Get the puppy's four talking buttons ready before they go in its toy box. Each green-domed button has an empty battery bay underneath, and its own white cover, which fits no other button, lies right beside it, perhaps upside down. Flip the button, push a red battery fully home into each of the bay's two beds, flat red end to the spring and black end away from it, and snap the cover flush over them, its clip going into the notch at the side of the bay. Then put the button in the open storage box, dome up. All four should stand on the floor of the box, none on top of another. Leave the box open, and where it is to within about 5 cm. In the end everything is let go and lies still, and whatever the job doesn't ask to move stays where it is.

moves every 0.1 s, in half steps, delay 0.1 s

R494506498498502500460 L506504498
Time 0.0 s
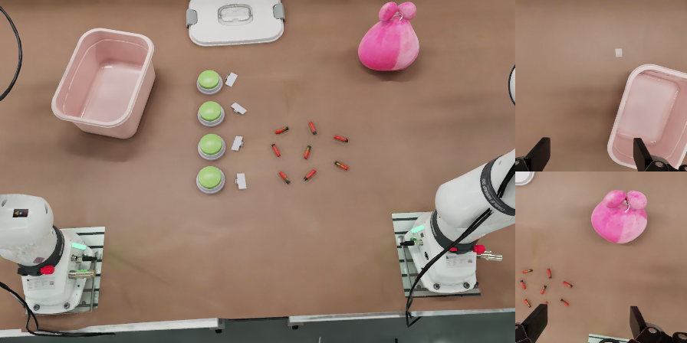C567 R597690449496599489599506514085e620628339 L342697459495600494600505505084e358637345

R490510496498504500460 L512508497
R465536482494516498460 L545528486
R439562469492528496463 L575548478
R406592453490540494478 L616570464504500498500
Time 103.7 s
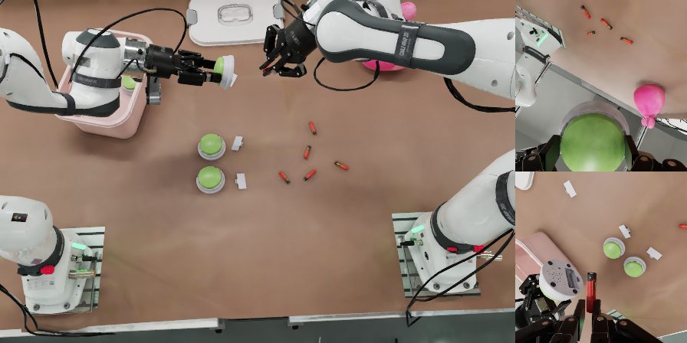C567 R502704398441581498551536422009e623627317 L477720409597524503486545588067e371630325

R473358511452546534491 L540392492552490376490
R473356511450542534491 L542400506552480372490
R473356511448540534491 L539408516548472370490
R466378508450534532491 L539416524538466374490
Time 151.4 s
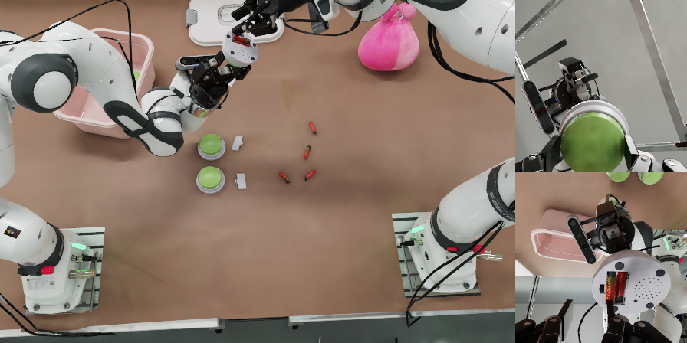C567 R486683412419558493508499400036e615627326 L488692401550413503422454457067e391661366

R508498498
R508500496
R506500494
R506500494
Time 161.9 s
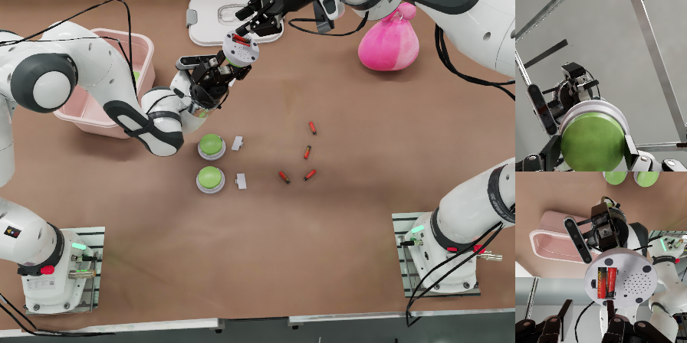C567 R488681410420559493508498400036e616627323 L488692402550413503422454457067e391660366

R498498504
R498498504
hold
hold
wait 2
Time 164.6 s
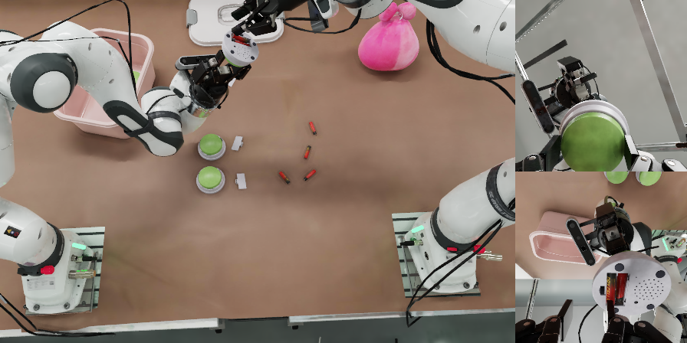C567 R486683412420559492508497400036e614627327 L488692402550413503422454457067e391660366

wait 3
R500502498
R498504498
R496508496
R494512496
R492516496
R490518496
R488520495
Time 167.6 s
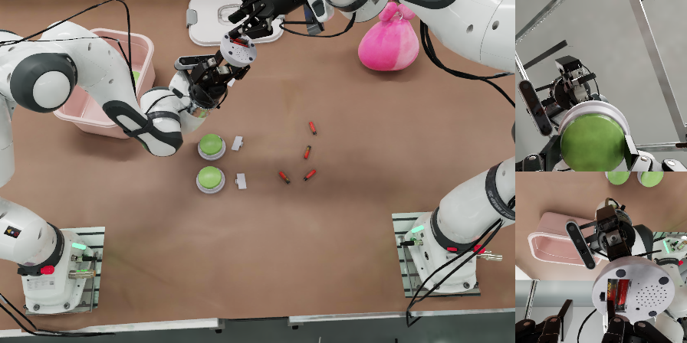C567 R484686412420559492508497400036e613627328 L488692402550413503422454457067e391660366

R554450503 L498496500500500502490
R576438506 L488494503
R575458516498502494528 L452478502500498510490
R571482521498504490528 L416460500499498516490
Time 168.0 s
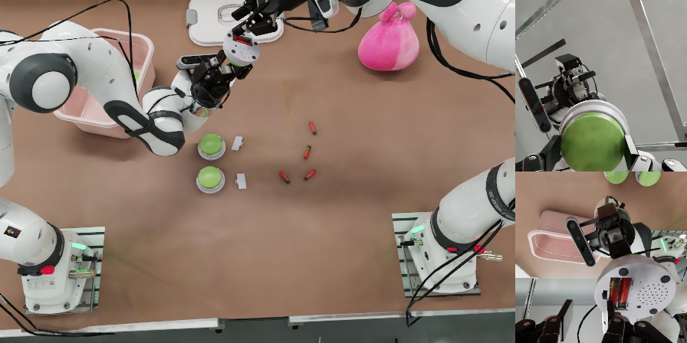C567 R487682413419559491509497400037e614627327 L489690401549413502422455457067e390659365

R544542532495506478527 L376440500497498524490
R520590539494508468515 L346428499495498530490
R501632552492512462500 L352436497495498530490
R485652569492514460500 L372450490495498528490
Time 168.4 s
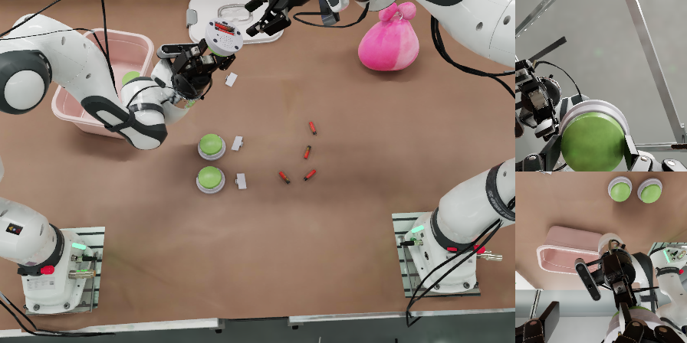C567 R492689417425566493506496400064e614627329 L477681401554416501424451456067e383649358

R474658579492516460500 L413476486493498520490
R470654587492516460500 L444496489493500514490
R468650591494516460500 L464512494492500508490
R466646590494516462500 L472518505492500504490
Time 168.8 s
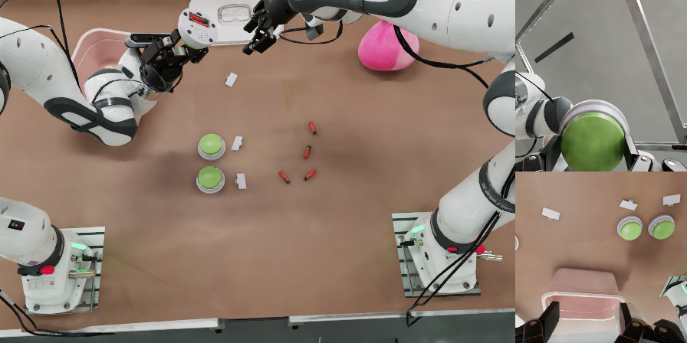C567 R490716426441581495499493400064e605632343 L467674399561421501429445455067e375638345

R464644592496518462500 L473518511492500504490
R467644595498520462500 L473516513492500502490
R469644599500520460500 L475512513494500502490
R471644601500522460500 L480506509
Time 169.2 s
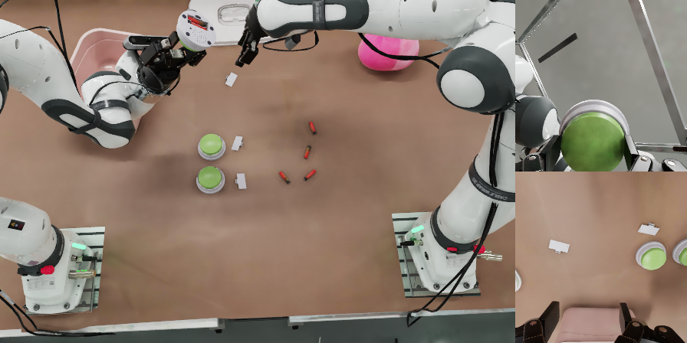C567 R485742436458591497491492401064e593642360 L466676399562422503430443457067e375638345

R471644601502522458500 L488502503
R475644601502522458500 L494498496
R479640595504520460500 L498494494
R484636589504518464500 L500494494
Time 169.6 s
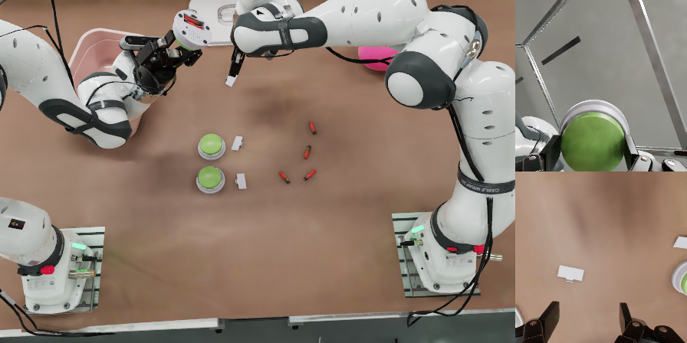C567 R480768446476597499482495402064e579660371 L464677401562422505431442458067e374638345

R492608574505514474500 L500494494
R501582562505512482500 L500496496
R510536551505510488500 L500496496
R516496543504508490500
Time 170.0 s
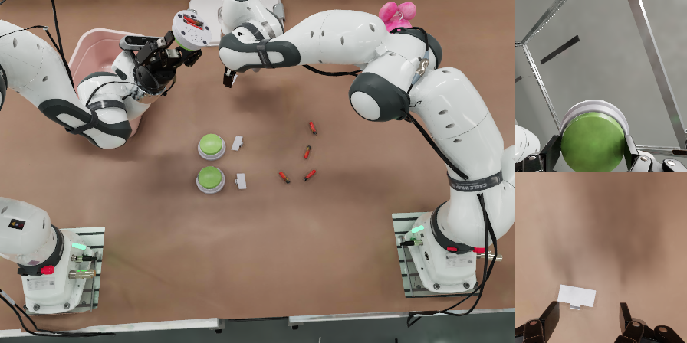C567 R476789451486599500478497402064e569679376 L464676400562422504430442458067e374638345

R520470537504508492500
R523460531502508492500e496494494
R525462527502508490500e496490492
R523466521502508492500
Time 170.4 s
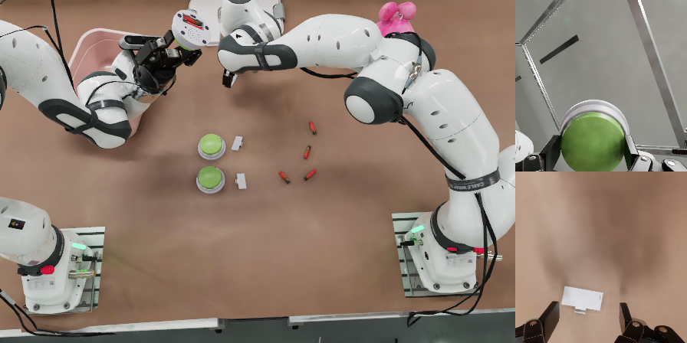C567 R476791454487599502478499403064e567683376 L463676400562422504430443458067e374637345

R513472513500508496500
R510480504
R508490498
R506498496
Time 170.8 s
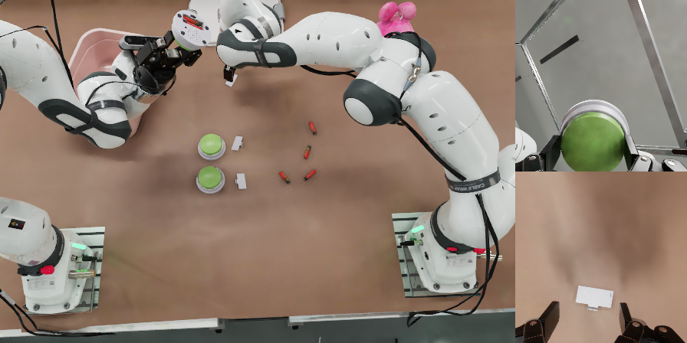C567 R477787457490599503475501403064e567683376 L463676400562422504430443458067e374637345

R504502496
R502504494
R502504496
R502504496
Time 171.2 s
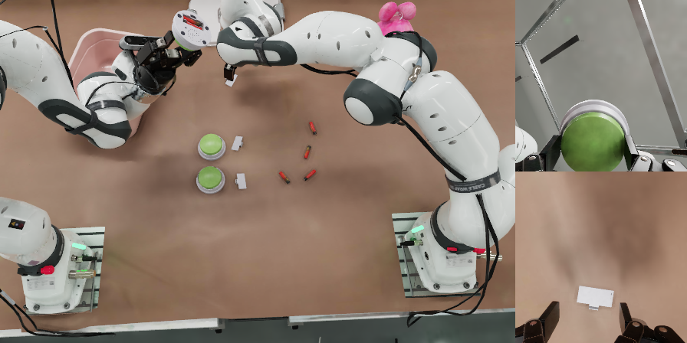C567 R478787457490599503474500403064e567682376 L463676400562422504430442458067e374637345

R504504496
R502502498
hold
hold
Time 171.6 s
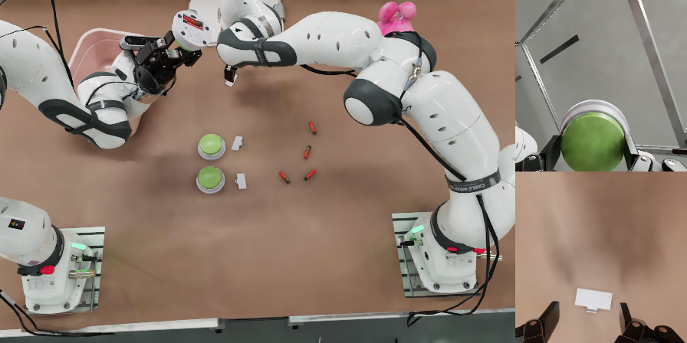C567 R478788456490599502474500403064e567682376 L464676400562422504430442458067e374637345

hold
hold
hold
hold
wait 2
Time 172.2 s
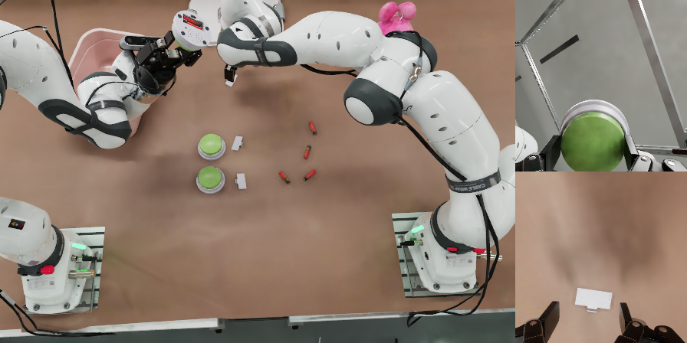C567 R478787456490599503474500403064e567682375 L464676400562422504430442458067e374637345

hold
R498512500500504500500
R498522500500510500500
R496542498500520500500
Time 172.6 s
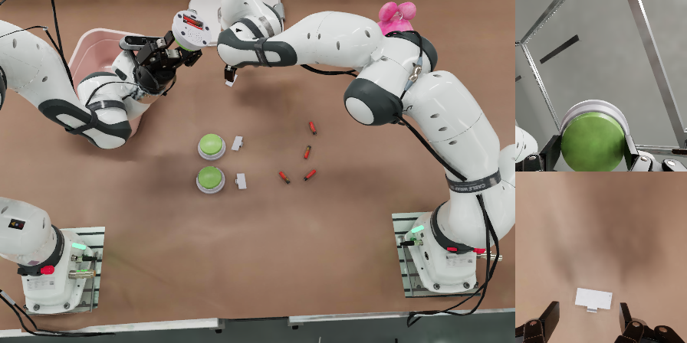C567 R478788456490599503473500404064e567682375 L464676400562422504430442458067e374637345

R492558498500526500500
R490558500500522500500
R490552504500516500500e475542489
R492540508500508500500e475538489
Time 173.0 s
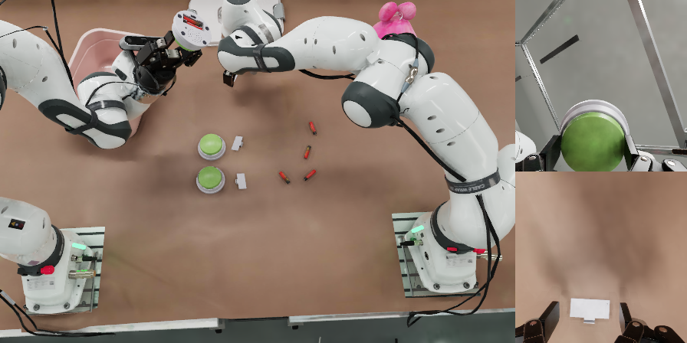C567 R478793455490599503464499407064e566683375 L464676400562422504430443458067e374637345

R491528512
R486518509
R484514509
R486512509
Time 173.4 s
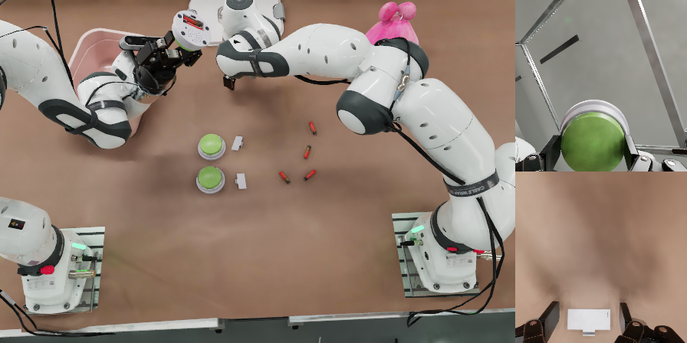C567 R479796454491600503460499408064e563685373 L464676400562422504430443458067e374637345

R485512511
R485512511
R485510511
R485506511
R488498509
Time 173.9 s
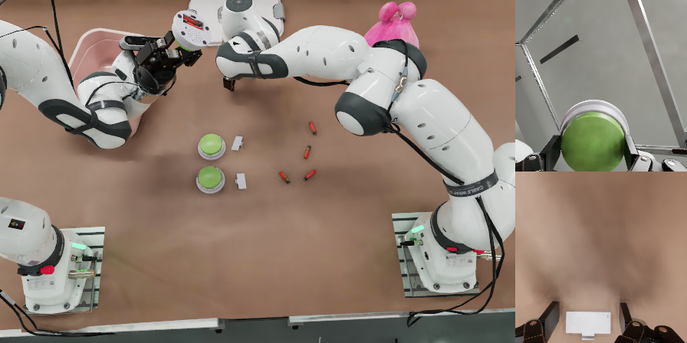C567 R478798455491600503461499408064e563687373 L464676400562422504430443458067e374637345

R492494506
R498494502
R502492498
R504494496
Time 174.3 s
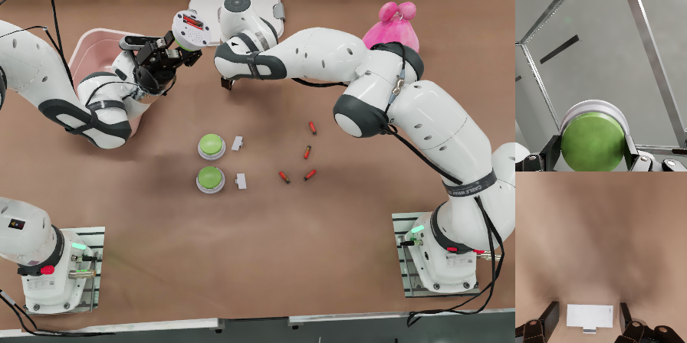C567 R477799456490599504461500408064e562689374 L464676400562422504430443458067e374637345

R506494496
R506496496
R504496496
R504496496
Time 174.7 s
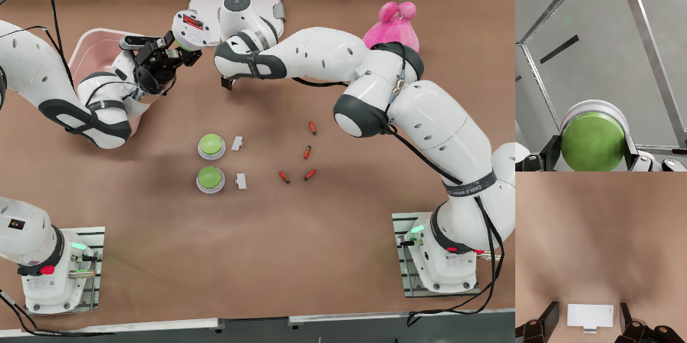C567 R477798456490599504461500408064e563689374 L464676400562422504430443458067e374637345

R502496496
R502496496
R502496496
R502496496
R502498496
R502500496
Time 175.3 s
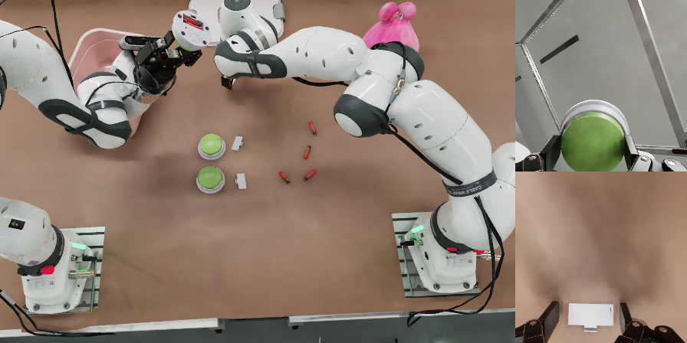C567 R477798456490599504461500408064e563689374 L464676400562422504430443458067e374637345

R502502496
R502502496
R502502496
hold
hold
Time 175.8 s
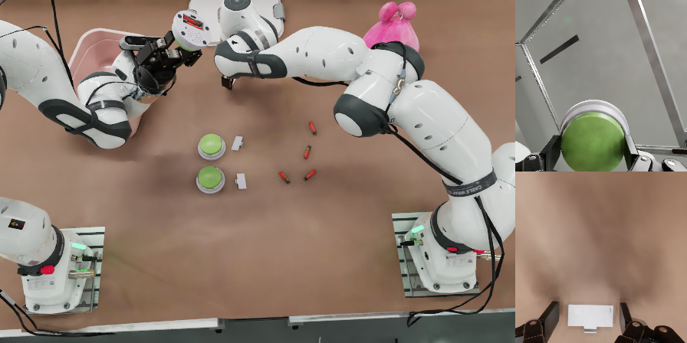C567 R477798456491600503461500408064e563689374 L464676400562422504430443458067e374637345

hold
hold
hold
hold
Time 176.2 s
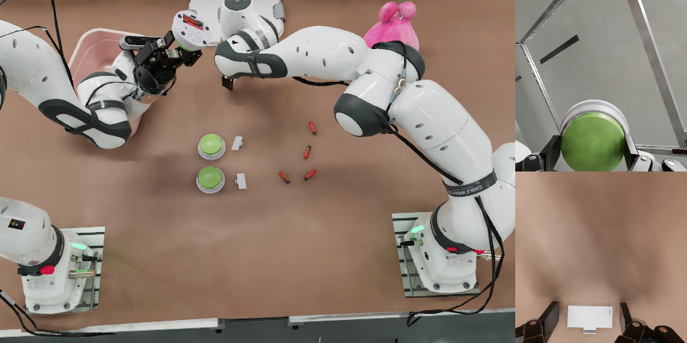C567 R477798455491600503461499408064e563688374 L464676400562422504430443458067e374637345

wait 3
R500502504502500500460
R500502504502500500460
R500502504502500500460
R500502502502500500460
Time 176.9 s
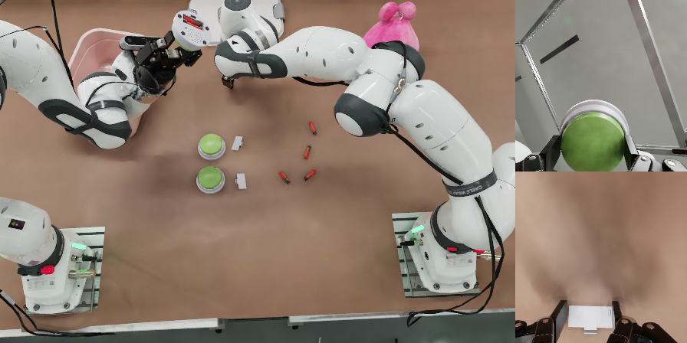C567 R477798455491600503461499408048e563688373 L464676400562422504430443458067e374637345

R500502502502500500460
R500502500500500500460e487504485
R500492500e487498483
R502482500
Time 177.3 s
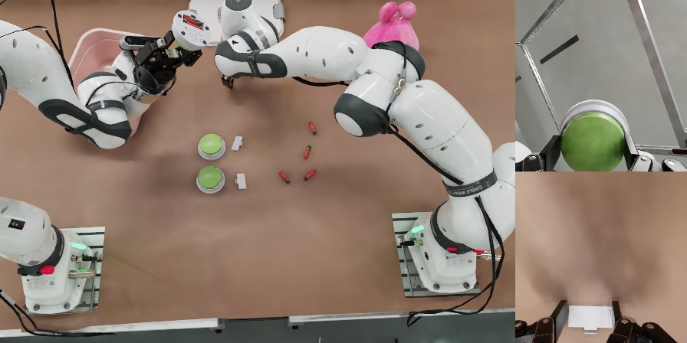C567 R477798456489599503461499408048e563688373 L464676400562422504430443457067e374637345

R500448498
R500414496
R508382492500492496490
R519364489500484496490
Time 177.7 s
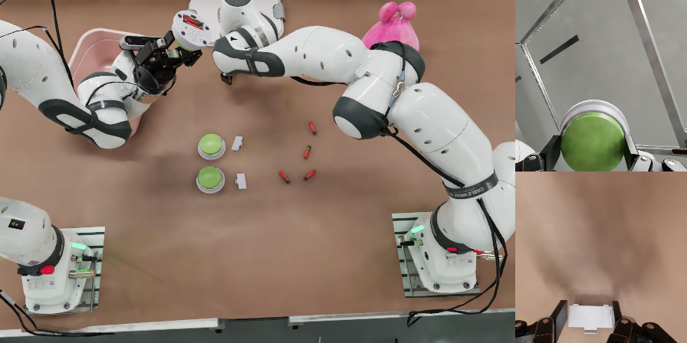C567 R476792457489599505462500408048e562685371 L464676400562422504430443457067e374637345

R537350476502458496490
R552344464506434494490
R568332455510414492490e557356445
R577322446512402491490e571354439 L500500498
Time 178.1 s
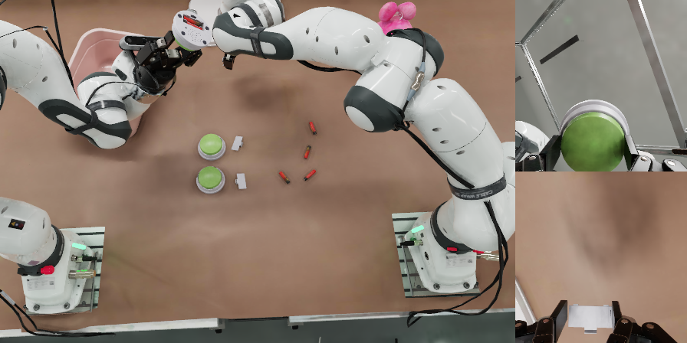C567 R478770456486599505484502401048e567671368 L464676400562422504430443457067e374637345

R581314440514394491490 L498502490492510496490
R583312440514392491490 L499504482484520493490
R579316436516390491490 L503506470467546482490
R573320435516390491490 L504510464453566474490
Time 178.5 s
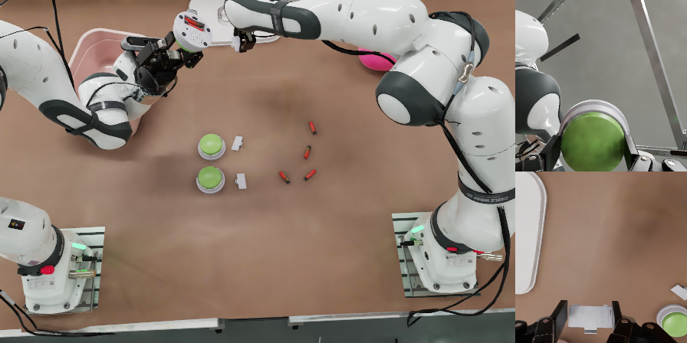C567 R487742449485599505537510408048e577653360 L464676398562421503428442463067e375638345

R565328433518390491490 L512516463442588463490
R561334431520392493490 L518524469436602459490
R554340427522392493490 L527530483434612457490
R550346420524392491490 L534530498438618453490
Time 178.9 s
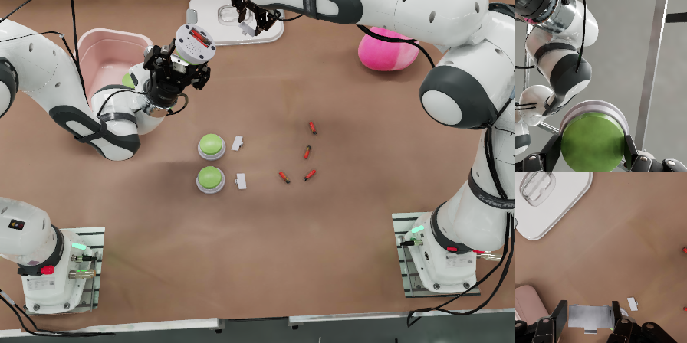C567 R494715439483598504582517445048e590639351 L467676390552415502415448513067e378642350

R544352412524392491490 L543528514444624451490
R538356408526394491490 L549528524450626450490
R535360406529394489490 L556530539458628450490
R533362403531394489490 L560530551462630450490
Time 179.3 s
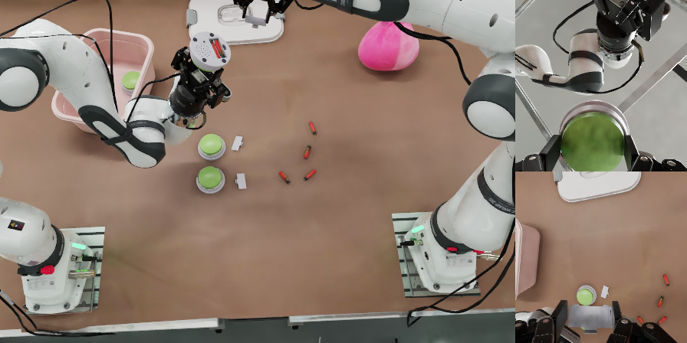C567 R498692425480598505598520501048e601632342 L475679388537407502436476573067e384653363

R529362401531396489490 L563530561470628451490
R527362401531396489490 L565532567476626451490
R520384413529406489490 L557532565484604455490e547676570
R512406426529418489490 L551532563490584463490e541662554
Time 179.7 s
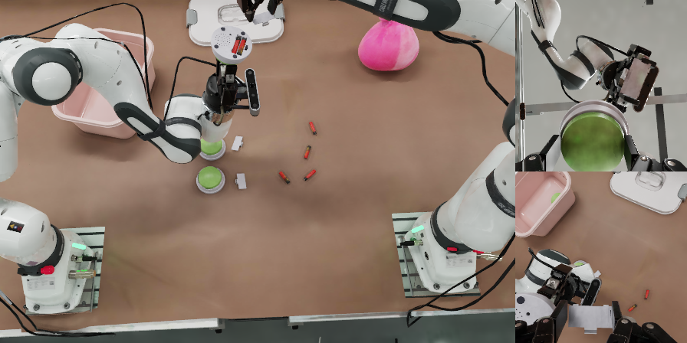C567 R501672408478597507582514556048e610628333 L487680394519402501493499600067e391671374

R494458458522444491490 L530530551495554472490
R477504481516466491490 L510524545499532480490
R468546500510484492490 L497520530501516486490
R461568514508494492490 L491514520502508492490
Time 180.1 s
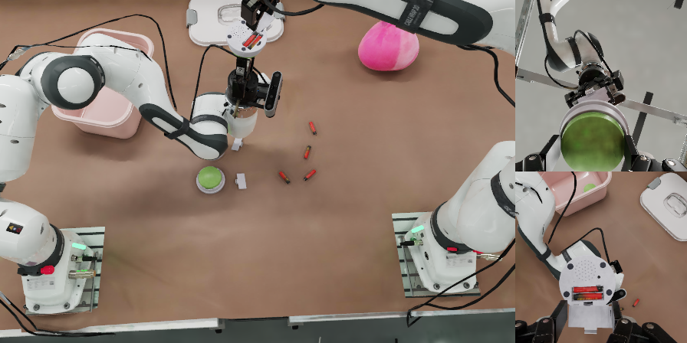C567 R500665397477597509561507579048e614627329 L493682400508400502521503598067e396685378

R461562522508500494490 L489512514502506494490
R465548524508502496490 L489510512502504494490
R475524523506502498490 L490512510502504494490
R485504521506504498490 L490512510502502494490
